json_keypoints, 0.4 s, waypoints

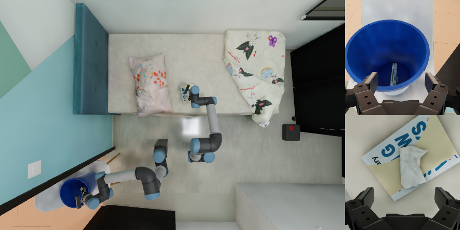R 628 -80 146, -1 0 -100, 92 -40 -1, 85. L -268 885 427, -9 70 -71, 99 13 0, 68. Camera 404 107 1774, 0 0 -100, 1 -100 0
{"right": {"points": [628.3, -80.3, 265.8, 579.6, -59.5, 146.1, 675.6, -101.3, 145.6]}, "left": {"points": [-257.6, 801.7, 512.2, -224.8, 891.0, 427.0, -311.9, 879.9, 427.1]}}

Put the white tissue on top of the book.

{"right": {"points": [609.0, -87.0, 320.1, 561.1, -66.1, 200.0, 657.2, -108.1, 200.1]}, "left": {"points": [-257.6, 801.8, 512.3, -224.9, 891.1, 427.0, -311.8, 880.0, 427.1]}}
